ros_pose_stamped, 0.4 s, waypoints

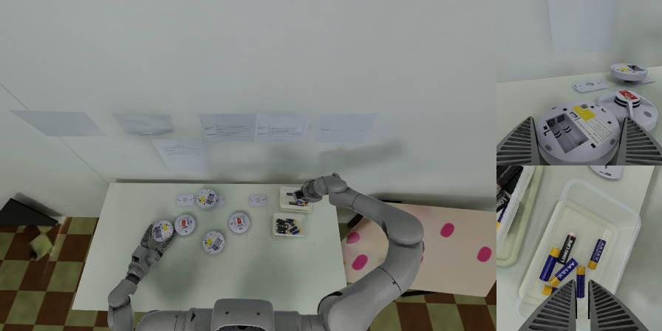R 565 -262 43, 26 11 -96, 91 32 28, 17. L 377 411 28, 91 -25 -33, -27 -96 0, 119. Camera 38 -21 1296, 48 3 -87, 3 -100 -1
right_pose: {position: {x: 0.5651, y: -0.2616, z: 0.0425}, orientation: {x: 0.571, y: 0.809, z: 0.120, w: 0.076}}
right_gripper: {position: 0.0168}
left_pose: {position: {x: 0.3773, y: 0.4110, z: 0.0281}, orientation: {x: 0.809, y: -0.109, z: 0.573, w: 0.078}}
left_gripper: {position: 0.1186}

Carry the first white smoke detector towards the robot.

right_pose: {position: {x: 0.5647, y: -0.2596, z: 0.0422}, orientation: {x: 0.571, y: 0.808, z: 0.122, w: 0.074}}
right_gripper: {position: 0.0169}
left_pose: {position: {x: 0.3763, y: 0.4123, z: 0.0259}, orientation: {x: 0.811, y: -0.110, z: 0.570, w: 0.076}}
